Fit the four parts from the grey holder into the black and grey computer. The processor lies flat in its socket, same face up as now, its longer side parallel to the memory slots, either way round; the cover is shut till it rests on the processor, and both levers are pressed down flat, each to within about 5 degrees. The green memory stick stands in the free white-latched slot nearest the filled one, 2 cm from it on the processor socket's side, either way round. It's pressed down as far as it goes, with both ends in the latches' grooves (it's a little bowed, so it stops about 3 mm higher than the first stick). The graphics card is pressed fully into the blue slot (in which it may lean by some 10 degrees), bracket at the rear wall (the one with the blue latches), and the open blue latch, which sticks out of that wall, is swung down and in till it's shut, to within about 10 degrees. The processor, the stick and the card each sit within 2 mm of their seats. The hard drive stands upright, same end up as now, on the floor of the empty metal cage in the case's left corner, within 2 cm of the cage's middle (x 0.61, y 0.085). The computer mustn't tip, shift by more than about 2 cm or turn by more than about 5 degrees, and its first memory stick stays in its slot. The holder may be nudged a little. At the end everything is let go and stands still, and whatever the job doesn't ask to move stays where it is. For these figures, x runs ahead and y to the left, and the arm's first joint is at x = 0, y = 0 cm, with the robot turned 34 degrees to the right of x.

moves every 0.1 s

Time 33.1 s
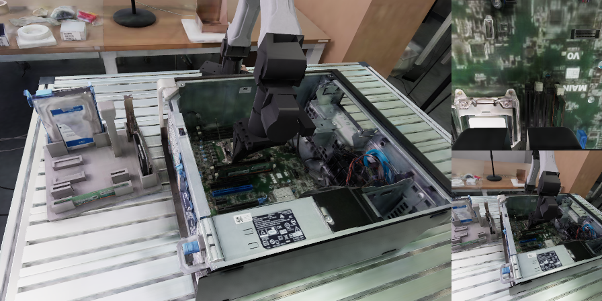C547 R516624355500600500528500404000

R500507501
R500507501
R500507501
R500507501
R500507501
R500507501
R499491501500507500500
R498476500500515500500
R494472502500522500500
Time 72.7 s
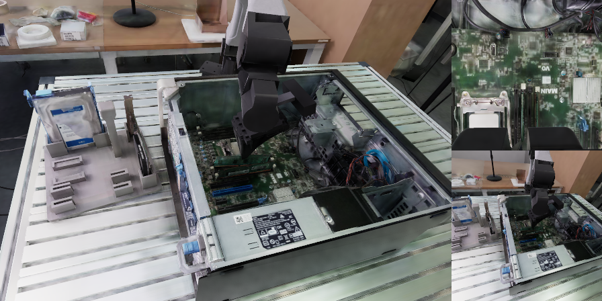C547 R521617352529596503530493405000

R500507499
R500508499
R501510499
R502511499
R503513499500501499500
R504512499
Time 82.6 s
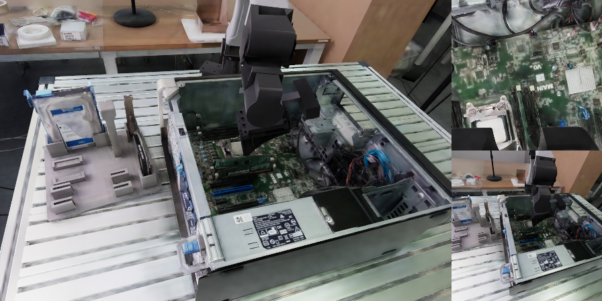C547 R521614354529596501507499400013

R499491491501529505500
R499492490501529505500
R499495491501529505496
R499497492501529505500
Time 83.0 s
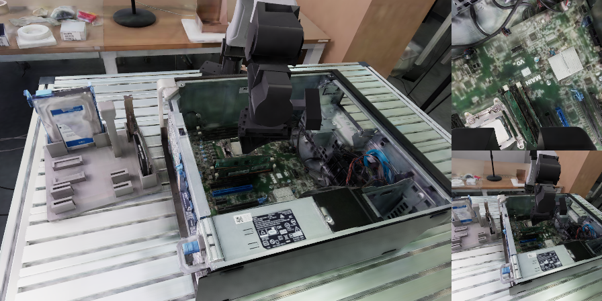C547 R520613353523597498480503402008

R499497493501529505500
R499496491501529505500
R500496490501529504500
R500496492501529504500
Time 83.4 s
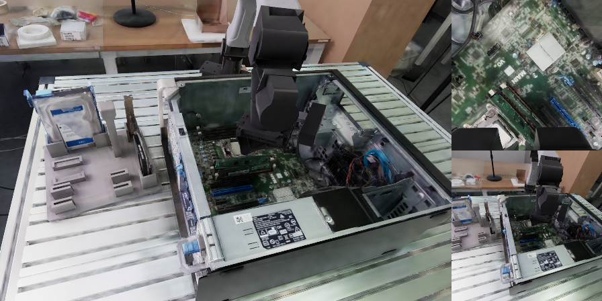C547 R520613352517598496455504411008

R500497495502529504500
R500497497503529505500
R500496497503529505500
R500496498503528505500
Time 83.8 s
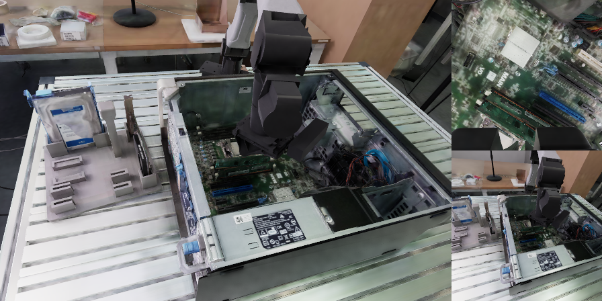C547 R519613351511599495433504426008

R500496499504528504500
R501497499504528504500
R501497499504529504500
R500497500504529505500
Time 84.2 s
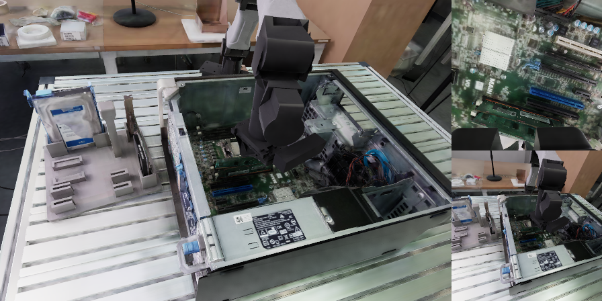C547 R519613351506600497418503443008

R500497500504529505492
R499497500504529505492
R499497501502521503500
R500497501501514502500
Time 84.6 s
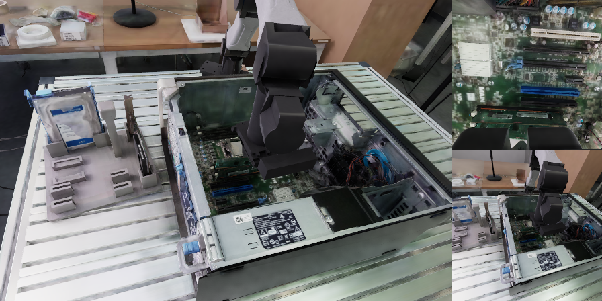C547 R519613351501600500406501466000

R500497501500508501500
R500497499500505501500
R500497498
R500497498
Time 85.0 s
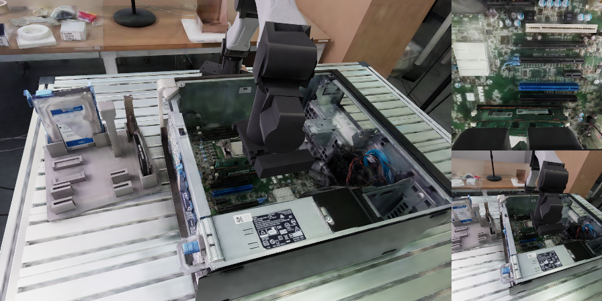C547 R519612352500600501404500470000

R500498497
R500499498
hold
hold
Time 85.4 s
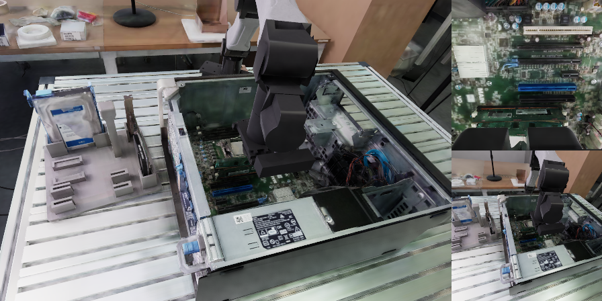C547 R519612351500600500404500472000

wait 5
R499504500
R498508499
R497512499
R496516499
R496520500
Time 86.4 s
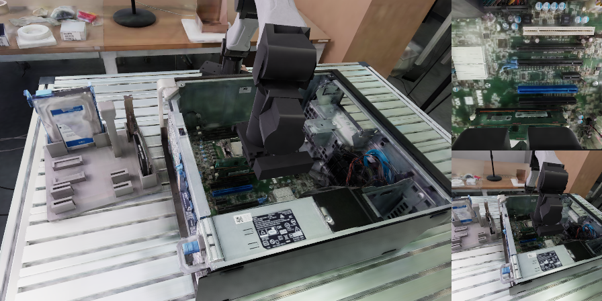C547 R519614351500600501404500472000

R496521500
R497518499
R497517499
R497520499
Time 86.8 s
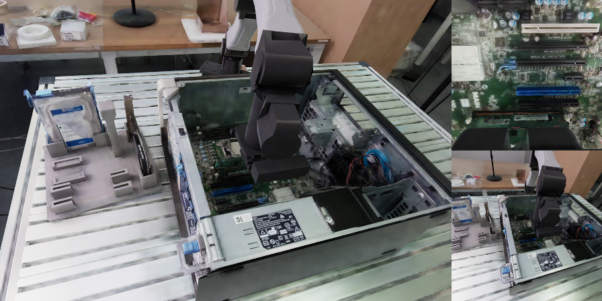C547 R519615351500600501404500472000

R497523499
R497525498
R497524501
R497524503
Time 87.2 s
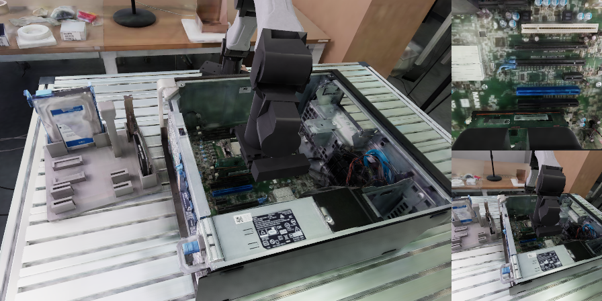C547 R519615351500600500404500472000

R497524503
R497524503
R497524503
R497524503
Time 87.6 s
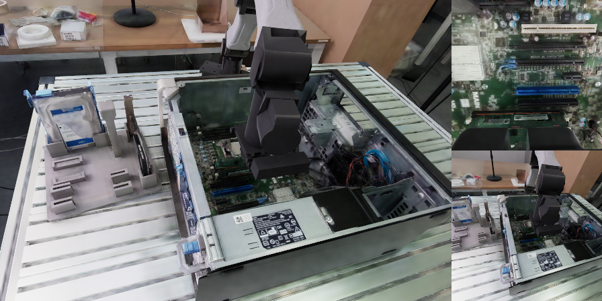C547 R519615352500600498404499472000

R497524503
R497524503
R497524503
R497524503
R498513502501500500500
R499502502
R499491502501500500514
R499481503500500500507
R499473514501500500529
R498469526502500500518
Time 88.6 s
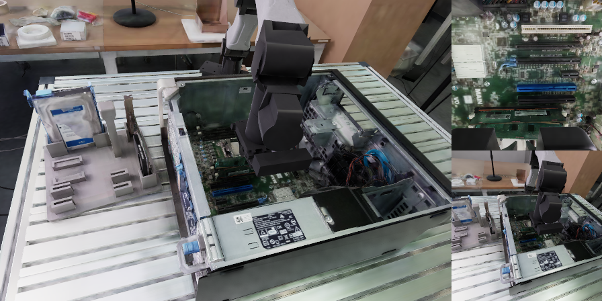C547 R519613352500600499404499472022

R498474526502500500519
R498477519
R499483510
R499490506
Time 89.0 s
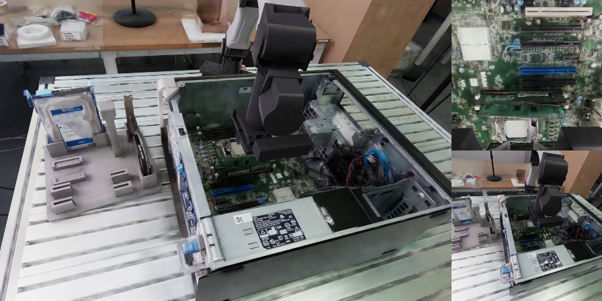C547 R518608357499600501404500472030

R499492505
R499492505
R499492504
R499493502
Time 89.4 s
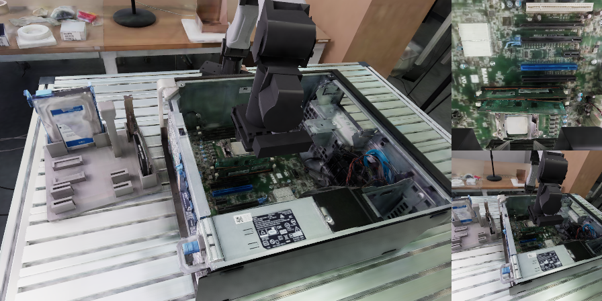C547 R518607358499600502404500472030

R500495500
hold
R499502500
R500502500
R500502500
R500502500
R500502500
R500502500
R500502500
R500502500
R500502500
R500502500
R500502500
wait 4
R499503498500491500500
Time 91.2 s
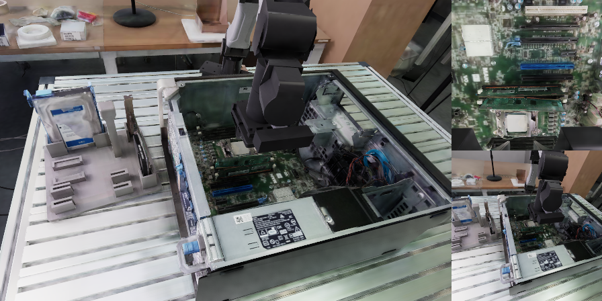C547 R518606358500600500404499472030

R497504497500483500500
R496505495499476500500
R496505493498473500500
R496504491498471500500
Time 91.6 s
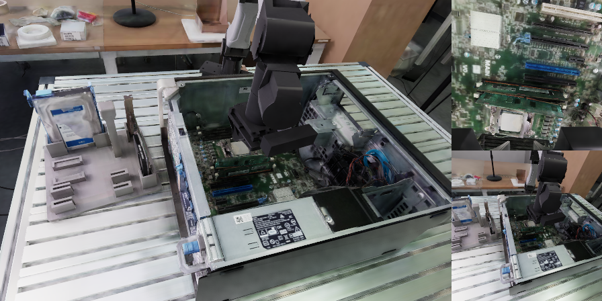C547 R516607358499600501411500454030

R496502489497470500500
R496500488496469500495
R497501489496468500495
R498500489496468500500
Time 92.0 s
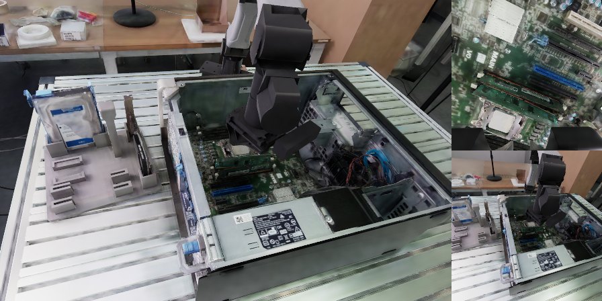C547 R514610357500600502427501432023

R499497488495468499500
R500494487494468499500
R500492486493468499500
R500490486493467499500
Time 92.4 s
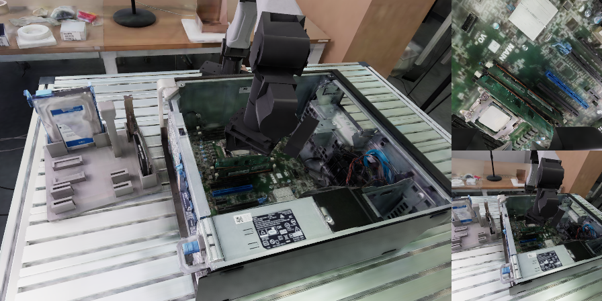C547 R512612356500600503449502414025

R500489485493467499500
R500490485493467499496
R501491486493468499500
R501491487493468498500
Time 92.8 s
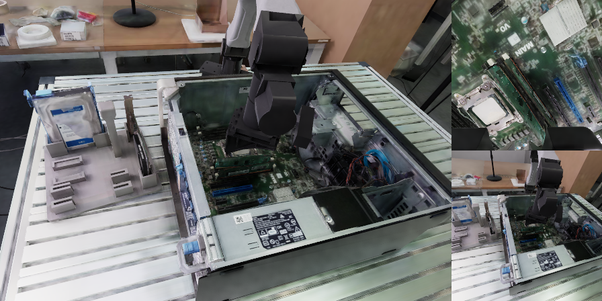C547 R511613354500600502476502403019

R500491486493468498500
R500490485493468498500
R501490484493468498500
R500491485493468498500
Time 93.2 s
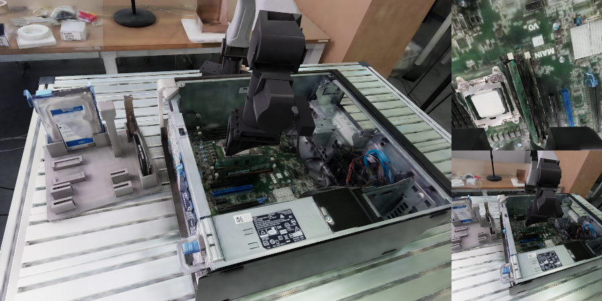C547 R511614352501600502505502400020

R498491485493468498500
R500490487494477498500
R502488488494485498500
R504489490494492498500
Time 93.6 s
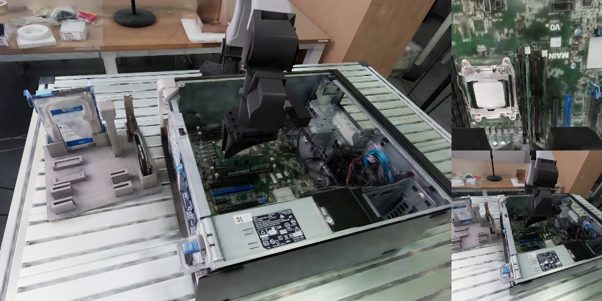C547 R510614351502600501525501403020

R504489491494495498500
R504489492494497499500
R503488493495498499500
R503489494495498499500
